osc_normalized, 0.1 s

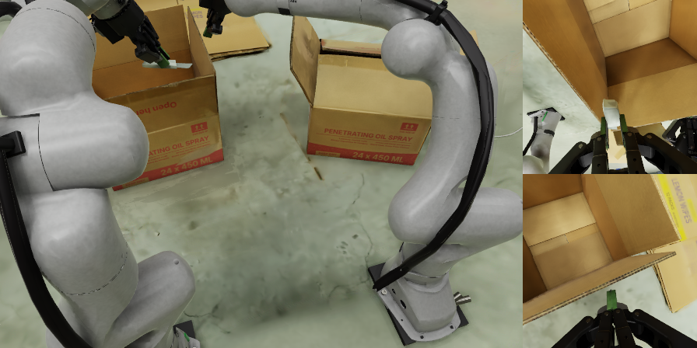R 727 13 319, 25 33 -91, 96 -22 18, 0. L 554 154 399, -7 -43 -90, 99 -14 -1, 20. Camera -310 171 1091, 56 -17 -81, -29 -96 0

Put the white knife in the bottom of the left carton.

[0.001, -0.002, 0.017, 0.001, -0.004, 0.000, 1.00, 0.010, 0.000, -0.091, -0.002, 0.004, 0.012, 1.00]
